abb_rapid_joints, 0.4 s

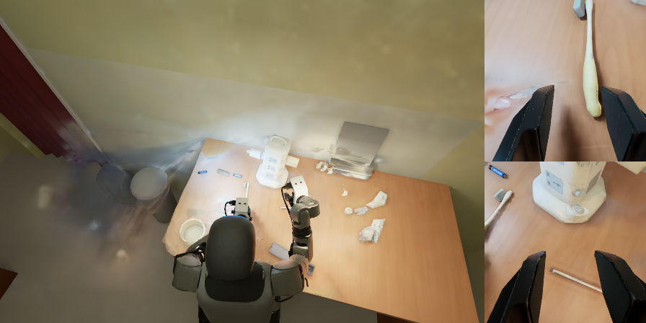R joints -43 -24 -9 -18 -39 85 76, 348 -191 152, 68 28 -68, 37 -93 -1, 38. L joints -41 13 -48 5 -59 26 68, 334 -2 29, 80 -1 -60, -2 -100 -1, 36. Camera -128 -25 1074, 56 3 -83, 5 -100 0
T_ROB_R: MoveAbsJ [-43.0,-24.3,-9.1,-17.9,-39.0,85.3,75.7], vmax, fine, tool0;
T_ROB_R: g_MoveTo 37.9;
T_ROB_L: MoveAbsJ [-40.7,12.8,-47.6,4.7,-59.2,26.0,67.9], vmax, fine, tool0;
T_ROB_L: g_MoveTo 36.4;

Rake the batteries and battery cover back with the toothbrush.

T_ROB_R: g_MoveTo 38.7;
T_ROB_L: MoveAbsJ [-40.8,11.9,-48.2,4.2,-58.4,25.8,67.8], vmax, fine, tool0;
